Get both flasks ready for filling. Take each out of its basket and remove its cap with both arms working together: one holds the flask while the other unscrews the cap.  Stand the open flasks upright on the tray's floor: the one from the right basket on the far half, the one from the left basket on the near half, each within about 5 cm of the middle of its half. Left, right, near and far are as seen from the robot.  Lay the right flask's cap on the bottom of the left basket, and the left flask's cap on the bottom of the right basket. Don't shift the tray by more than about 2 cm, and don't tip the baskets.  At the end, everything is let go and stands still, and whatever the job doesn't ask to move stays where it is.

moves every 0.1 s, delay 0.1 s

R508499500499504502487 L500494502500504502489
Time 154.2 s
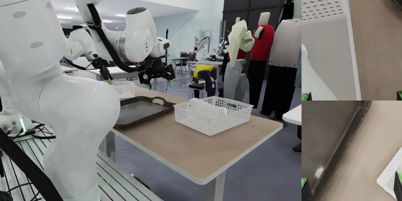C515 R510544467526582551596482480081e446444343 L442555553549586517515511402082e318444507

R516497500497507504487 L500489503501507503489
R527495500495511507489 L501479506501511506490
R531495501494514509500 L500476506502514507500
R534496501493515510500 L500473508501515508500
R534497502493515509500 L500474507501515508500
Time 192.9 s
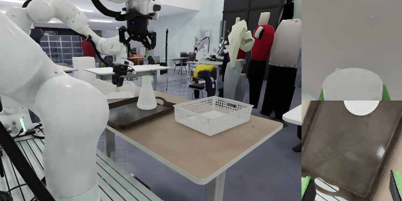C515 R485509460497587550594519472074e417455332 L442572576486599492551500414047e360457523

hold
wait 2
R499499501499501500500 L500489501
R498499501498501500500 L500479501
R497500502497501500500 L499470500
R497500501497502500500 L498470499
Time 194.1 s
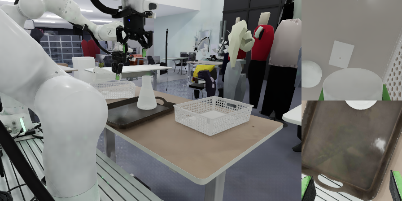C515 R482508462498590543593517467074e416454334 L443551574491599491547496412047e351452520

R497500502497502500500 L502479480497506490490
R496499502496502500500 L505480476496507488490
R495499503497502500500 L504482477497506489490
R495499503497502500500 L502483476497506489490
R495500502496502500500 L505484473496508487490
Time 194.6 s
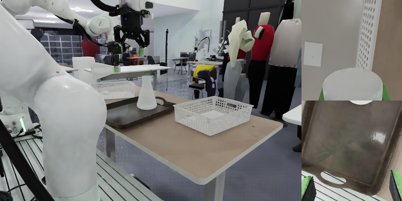C515 R480508463499592539592516464074e417454337 L445539563509599487535485408047e336447517

R495499502496502500500 L504489478497506490490
R496499503496502500500 L501490477497506489490
R496500502496502500500 L506489473497508486490
R496500503497502500500 L504492477497505489490
R496499503497502500500 L501494478497505490490
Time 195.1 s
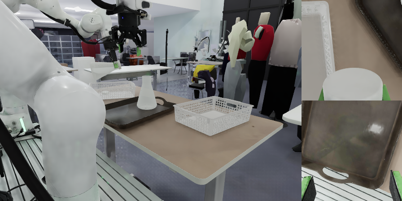C515 R477508464500595533591514460074e417453340 L448532550528594480519474405047e325445515

R495499502496502501500 L506494474496508487490
R492499504495503501500 L507493463495510483490
R493498504495503500500 L503496465496509483490
R494499503494503499500 L505498467495509483490
R493499504495503500500 L507500466495509484490
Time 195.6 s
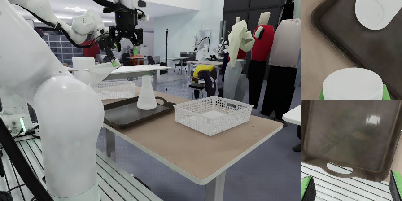C515 R473508466500597524589511455074e419451344 L452529533549581468494467406047e314445514

R493499504495503500500 L507501466495510484490
R494499504495502500500 L506500467496509483490
R493499504494502500500e511495508 L505501467495509483490
R493498504495503501500 L505501467495509483490
R494499504495503500500 L507501467495509483490
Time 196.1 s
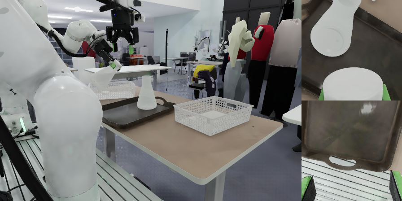C515 R469508468500599516587508451074e421450348 L455529517562564455470466411047e310445518

R493499503495503500500 L507500467496509483490
R493499504495503500500 L506501466496509483490
R494498504495502500500 L507501466495509483490
R495499503496502500500 L508503466495509483490
R494499503496502500500 L508503466496509484490
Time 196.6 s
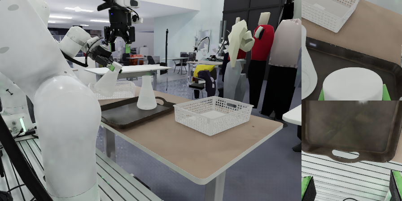C515 R466507470500600508585504447074e426448352 L458529499568541439446473421047e314446522

R497499502 L505501481497504490490
R498499502498501499500 L505501481497504490490
R497499501498502499500 L505500473497507486490
R497500501 L504504477497506490490
R498499502498501500500 L506506480497505491490
